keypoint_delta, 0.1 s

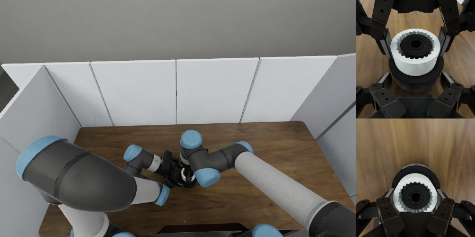R 40 845 389, 0 100 1, -7 1 -100, 65. L 9 888 392, 76 64 -9, -12 0 -99, 82. Camera 912, -1 75 66, 100 1 0

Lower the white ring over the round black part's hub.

R501504501493502453509499533 L500500500505499539495500460
